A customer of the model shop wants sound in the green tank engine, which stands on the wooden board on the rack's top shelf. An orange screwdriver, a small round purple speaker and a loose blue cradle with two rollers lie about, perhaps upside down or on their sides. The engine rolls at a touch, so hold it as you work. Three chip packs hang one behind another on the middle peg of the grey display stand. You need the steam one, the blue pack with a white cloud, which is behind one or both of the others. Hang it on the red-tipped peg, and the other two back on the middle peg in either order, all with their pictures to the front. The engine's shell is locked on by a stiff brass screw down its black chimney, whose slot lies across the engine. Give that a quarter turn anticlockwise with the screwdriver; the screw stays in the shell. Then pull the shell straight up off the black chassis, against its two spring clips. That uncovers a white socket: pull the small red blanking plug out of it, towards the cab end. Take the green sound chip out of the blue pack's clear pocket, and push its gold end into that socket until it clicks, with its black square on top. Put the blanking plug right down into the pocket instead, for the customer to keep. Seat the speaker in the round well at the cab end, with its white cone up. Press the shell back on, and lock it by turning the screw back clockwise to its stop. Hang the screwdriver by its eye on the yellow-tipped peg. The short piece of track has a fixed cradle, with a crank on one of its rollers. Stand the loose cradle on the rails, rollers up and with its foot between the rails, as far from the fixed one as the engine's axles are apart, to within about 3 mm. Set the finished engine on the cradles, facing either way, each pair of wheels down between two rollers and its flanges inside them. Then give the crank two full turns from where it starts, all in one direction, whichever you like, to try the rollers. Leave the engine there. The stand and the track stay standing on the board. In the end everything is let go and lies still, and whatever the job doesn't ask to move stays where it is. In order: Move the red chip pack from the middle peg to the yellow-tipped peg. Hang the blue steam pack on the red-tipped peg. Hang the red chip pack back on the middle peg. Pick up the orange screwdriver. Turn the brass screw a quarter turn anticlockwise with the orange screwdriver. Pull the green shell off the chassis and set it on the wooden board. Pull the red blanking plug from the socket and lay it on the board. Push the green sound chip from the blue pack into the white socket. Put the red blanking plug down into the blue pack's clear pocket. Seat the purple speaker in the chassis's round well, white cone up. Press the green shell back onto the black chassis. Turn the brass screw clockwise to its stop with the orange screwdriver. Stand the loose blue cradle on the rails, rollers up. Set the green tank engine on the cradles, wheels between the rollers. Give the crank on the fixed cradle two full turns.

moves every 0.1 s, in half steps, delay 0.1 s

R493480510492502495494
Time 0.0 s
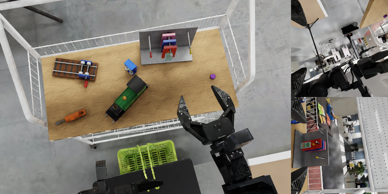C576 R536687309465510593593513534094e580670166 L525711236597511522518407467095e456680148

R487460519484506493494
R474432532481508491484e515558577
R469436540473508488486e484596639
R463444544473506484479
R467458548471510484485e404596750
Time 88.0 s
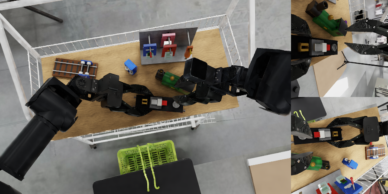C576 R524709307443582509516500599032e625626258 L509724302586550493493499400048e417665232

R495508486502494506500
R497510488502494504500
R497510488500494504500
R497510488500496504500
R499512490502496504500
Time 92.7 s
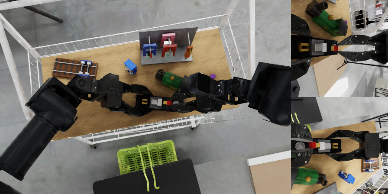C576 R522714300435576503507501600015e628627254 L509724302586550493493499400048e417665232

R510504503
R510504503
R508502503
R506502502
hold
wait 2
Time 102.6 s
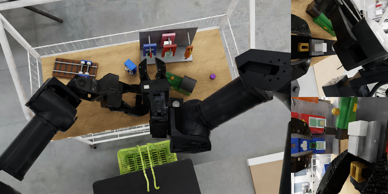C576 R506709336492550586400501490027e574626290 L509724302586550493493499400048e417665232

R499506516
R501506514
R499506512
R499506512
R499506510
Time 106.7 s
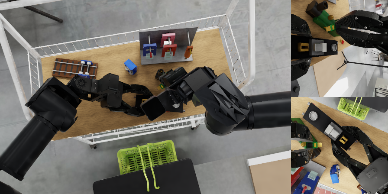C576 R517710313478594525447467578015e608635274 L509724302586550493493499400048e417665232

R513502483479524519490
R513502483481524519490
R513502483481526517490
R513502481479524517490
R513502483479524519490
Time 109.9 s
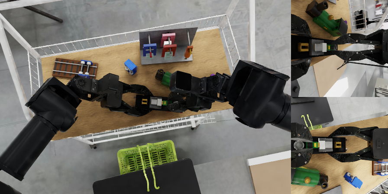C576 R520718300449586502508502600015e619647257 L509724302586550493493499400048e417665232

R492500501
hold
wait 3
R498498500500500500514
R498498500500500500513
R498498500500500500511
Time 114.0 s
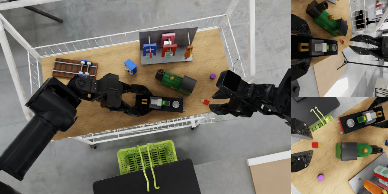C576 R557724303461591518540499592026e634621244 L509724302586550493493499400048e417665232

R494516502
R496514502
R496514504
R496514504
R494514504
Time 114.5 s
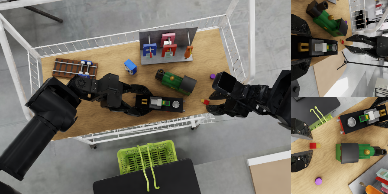C576 R555728303461591517539500592026e633627244 L509724302586550493493499400048e417665232

R498510502
R500504502500498500473
R500500502500498500473
R500500502500500500482
R500500502500500500486
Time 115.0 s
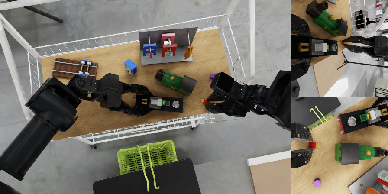C576 R554729304461591517539500592015e632628244 L509724302586550493493499400048e417665232

R500500502500500500486
R500500500500500500486
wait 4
R500474500 L500500500500500500518
R502448500 L500500500500500500518
R510434503511488489490 L486480501500500500516
R516440497516478479490 L472460502500500500508
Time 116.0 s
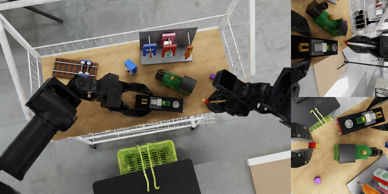C576 R555723303462591517538499593015e633625244 L508723302586550493493499400060e416665232

R509452491515476481490 L459444507
R506464494513480483490 L459438507
R509472493511482485490 L461438507
R500470496513480485490 L460440493502492498500
R502470498515478481490 L457444479504486496500
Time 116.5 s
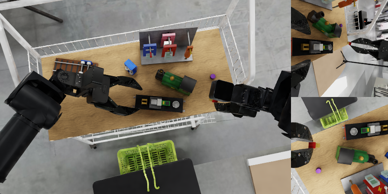C576 R559713302475594522519482597015e634619245 L499710302587550494494499400064e408659228

R492476497511484487490 L467466478502488498500
R490478497511482485490 L476488470502480494500
R492474501515476481490 L477496458505470490500
R484476497516474479490 L467506452503466490500
R484480497516474477490 L469500460503466490500e465494399
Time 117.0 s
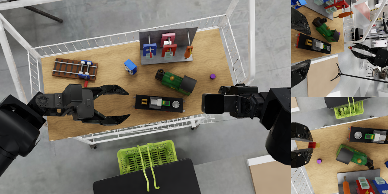C576 R560706304487594532497468595015e632625246 L491704296588545515515503401064e395656211

R478482494516472477490 L466500468503466490500e472490408
R478480496516470475490 L466500474503466488500
R476484500516470473490 L463502481503466490500
R476486504518468471490 L463504487503464490500
R477490506518468469490 L460502495503464490500
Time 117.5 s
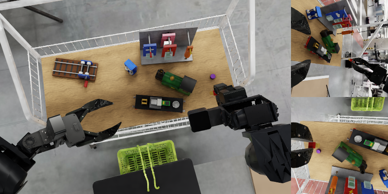C576 R556701305497590543469458585015e628632252 L482703291582535545547504412064e387652190

R477494508518472471490 L460506497501466490500
R477496512516474475490 L457502509503466490500
R475496516516474475490 L457504515503466490500
R471494520516476475490e479528517 L461504519503470490500
R469498520516476475490e477528514 L464504522501474492500
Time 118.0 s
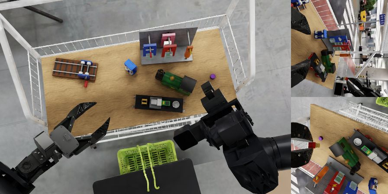C576 R549698309505581558439457566015e621638259 L471703294566526570572501431064e386649182

R466500522518476477490 L477504514500486496500
R465502520516476477490 L494500504
R462502523516476475490
R460500525518474475490
R456504527518474475490
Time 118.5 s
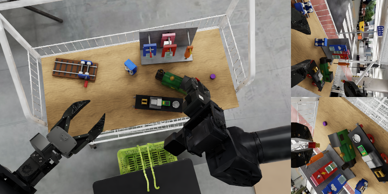C576 R539698314507570572417464543015e615643264 L467703296561524576578500437064e386650180

R454506529518476477490
R450506531518476477490
R450508531516476475490
R443512534516476475490e467522514
R441514536518476477490e465526512
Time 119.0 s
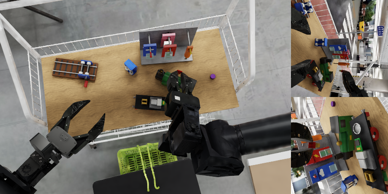C576 R526700322503556583404480517015e607647270 L467703296561524576578500437064e386650180

R467510520511486487490
R468512522509488487490
R450516531511482483490
R452514529511484485490
R466512528509490489490
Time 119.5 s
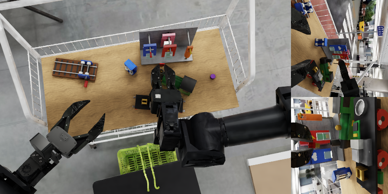C576 R514703328496547588400493499015e599651273 L467703296561524576578500437064e386650180

R470512528509490491490e478514502
R474510526507492490490e482514501
R481510521505494492490
R485504513
R495502514
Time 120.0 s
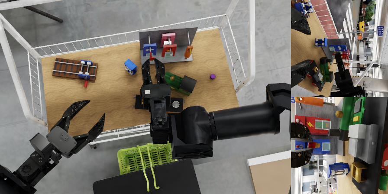C576 R507706334493542590400502491015e593653275 L467703296561524576578500437064e386650180

R497502516
R497500518
R497498516
R497498516
R497500516
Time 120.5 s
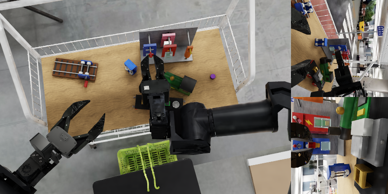C576 R506707338493542590400502491015e593653275 L467703296561524576578500437064e386650180

R497500512
R498498506
hold
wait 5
R500500502500502496490
R498500504501502492490
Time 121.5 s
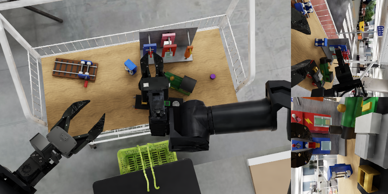C576 R506707339494542591400503491015e592653276 L467703296561524576578500437064e386650180

R498506504
R502512502
R502518498
R500520496
R502514498
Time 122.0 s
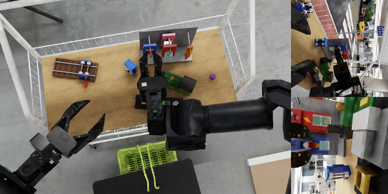C576 R505708340494541591400505492015e590653276 L467703296561524576578500437064e386650180

R504520496
R504526494
R505526490
R507526488496500496490
R507526488494500496490
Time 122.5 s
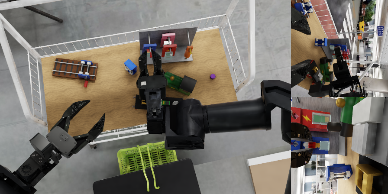C576 R505708342494539592400504492015e589654276 L467703296561524576578500437064e386650180

R507526488494500496490
R507526488494500496490
R507526488494500496490
R507526488494500496490
R507526488494500496490
R507526488494500496490
R507526486494500496490
R509526487494502496490
R509526489494502496490
R507526488494500496490
R507526488494500496490
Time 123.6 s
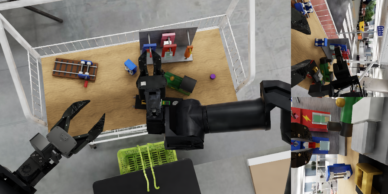C576 R504708342494539592400504492015e589654276 L467703296561524576578500437064e386650180

R509526489494500496490
R509526489494500496490
R509526489494500496490
R509514487494500496490
R509504487494500496490
R507494490
R504484494
R502486498
R502494500
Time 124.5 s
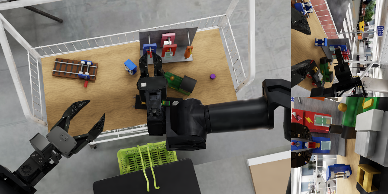C576 R505706340494542591401505491015e590652276 L467703296561524576578500437064e386650180

R504502500
R504502498
hold
hold
hold
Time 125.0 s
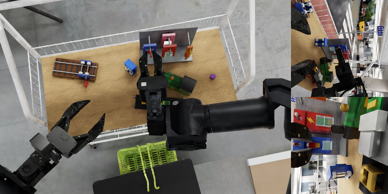C576 R505706340495542591400505492015e590652276 L467703296561524576578500437064e386650180

R502504498
R502506498500502502490
R502512498
R500516498
R498516498
R496516498
R498512500
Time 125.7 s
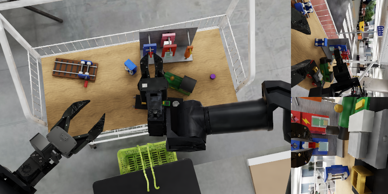C576 R506709340495542591400505493015e590654276 L467703296561524576578500437064e386650180

R496512500
R498514500
R498512498
R498506498
R498506498
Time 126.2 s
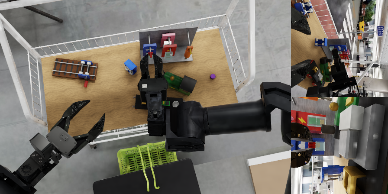C576 R506711340495541591400504493015e590655275 L467703296561524576578500437064e386650180

R498506498
R498506498
R500506498
R500506496
R502504496
R502504498
R500504498
R500504498
R502504498
R502504498
R502504498
R502504498
R502504498498500500514
R502504498498500500512
R502502498500500500510
R498488506
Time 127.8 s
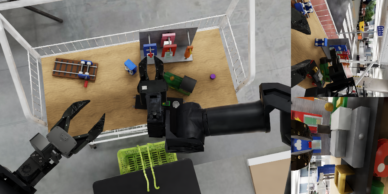C576 R506713339495543590400505492023e589655275 L467703296561524576578500437064e386650180

R498490506
R500492506
R500494504
R500496502
R499494490
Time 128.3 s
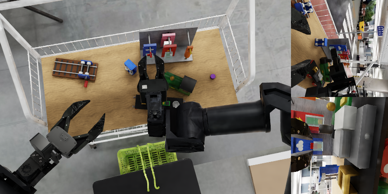C576 R506712339495542591400504493026e590655275 L467703296561524576578500437064e386650180

R499490482
R499492480
R501494482
R501496484
R499496484
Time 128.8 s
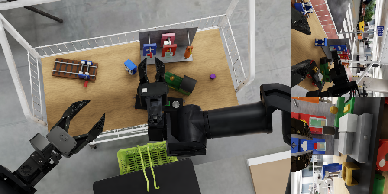C576 R506709336495542591400504493026e590655275 L467703296561524576578500437064e386650180

R499496484
R501496484
R501498488
R501500492
R500502496e505508492
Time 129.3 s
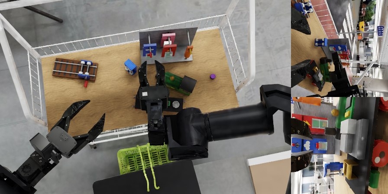C576 R506708333495542591400504493026e591655275 L467703296561524576578500437064e386650180

Re505508492
R500504498
hold
hold
hold
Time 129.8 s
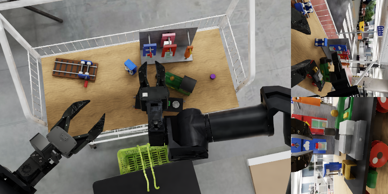C576 R506708333495542591400504493026e592655274 L467703296561524576578500437064e387650180

R515490485494502500500 L504500502506502506500
R532478472490504499500 L506498502511502511500
R546470467488504501500 L506494502517502513500
R551470465486504503500 L508494503519504513500
R548472467486506503500 L508498503517502513500
R550476469486506503500 L506498502515502513496
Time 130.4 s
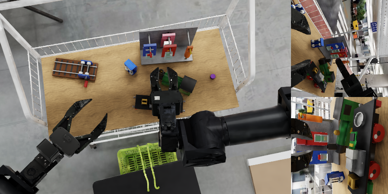C576 R517704325499552586400503496026e601650272 L469702296561521577575516436064e387652181

R560482472484506503500e558474470 L508496501517504515500
R562486474482508503500e557474466 L508496503517502515500
R562496478482508505500 L508494505519502513500
R563502482480508505500 L508492503519504513500
R567506485480508503500 L506496502517504515500
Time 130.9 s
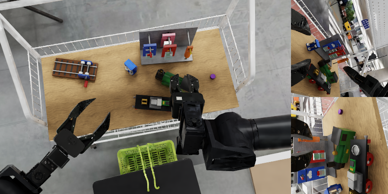C576 R535702318503568574400501504026e616641264 L471701296561516578569538439061e389654181

R561508494482508503506 L508494505517504515495
R564520500482510501506 L508492505519502515495
R562522504482508501500 L508492505519502513500
R559530512482508501500 L508494503517504513500
R553530518486508501500 L506494504515502513500
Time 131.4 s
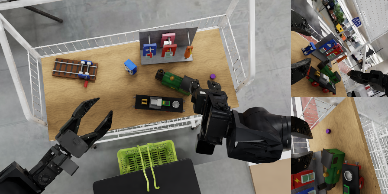C576 R548707317506579561400500510031e625632257 L473699297561511578562555444057e389655182

R545528517488508501500 L506494504515502511500
R537524515490506501500 L506496502511502509500
R521512512 L502498502506500504500
R517512511498502500500 L500496502506500504500
R515514509496502500500 L502496502506502504500
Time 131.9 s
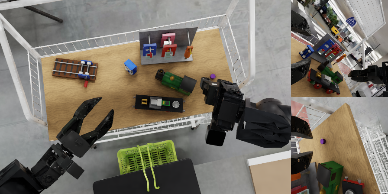C576 R557714320507584553401499514031e627629254 L475698297562509578556565449057e390657183

R519516509 L502496502506502504500
R513512511496502500500 L502498502506500504500
R511512509 Le506508496
R509508511498502500500 L502498502504500502500
R510510507 L502498500504502502500
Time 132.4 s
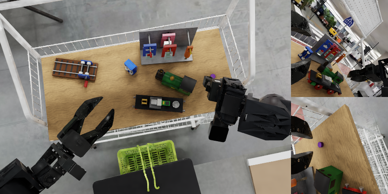C576 R560717321508586550401500516031e627629254 L475698298562507578554569451057e391657183

R508510507498502500500 L500498502504500504500
R506506504
L500496502
hold
hold
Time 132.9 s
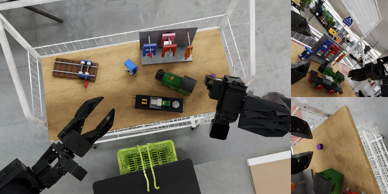C576 R561718322509587549401500517031e627629255 L475698298562507578552570452057e391658183

R498516506
R497530512
R501534508
R504520504
R504516504
R501516508
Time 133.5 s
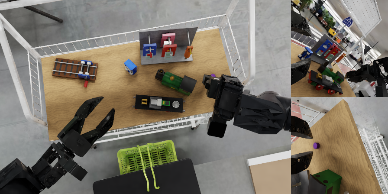C576 R561723324509587549401500517031e626632256 L475698298562507578552571452057e391658183

R502518506
R502514506
R504514504
R504516506
R502514504
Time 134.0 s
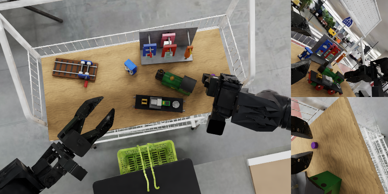C576 R561727326508587549401500517031e624633257 L475698298562507578552571452057e391658183

R502508500498500500469
R502504500500500500469
R500502500500500500477
R500502498500500500484
R500502498500500500484
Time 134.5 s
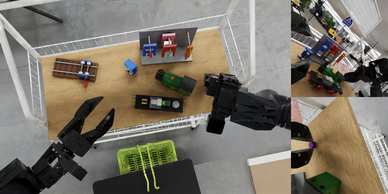C576 R561728327508587549401500517017e624633258 L475698298562507578552571452057e391658183

R500502498500500500484
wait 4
R498474498 L504498500508502505495
R498448498498500500490 L508496501513504511495
R476436500491498507490 L510496503517504513494
R456440497483496515490 L510496503519504515500
R458448499485496513490 L510498501517504513500
R458452501483498513490 L510498501519504515500
